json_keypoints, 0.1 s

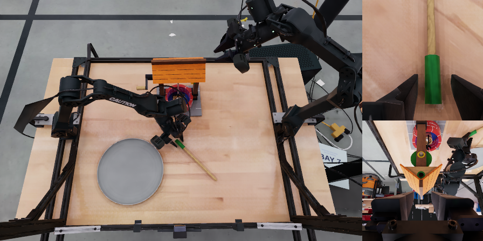R 168 -135 314, -2 77 -64, -100 -3 0, 32. L -48 -1 19, -47 -42 -78, -68 73 1, 33. Camera -304 6 933, 36 -2 -93, -2 -100 2
{"right": {"points": [171.4, -227.0, 390.8, 194.2, -134.4, 313.6, 142.7, -136.0, 313.7]}, "left": {"points": [8.2, 48.8, 112.5, -65.9, 18.1, 19.3, -30.0, -20.7, 18.6]}}

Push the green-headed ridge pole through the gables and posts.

{"right": {"points": [171.4, -226.9, 390.9, 194.4, -134.3, 313.6, 142.3, -136.0, 313.7]}, "left": {"points": [6.4, 46.8, 109.8, -67.9, 16.1, 16.7, -31.4, -23.1, 16.0]}}
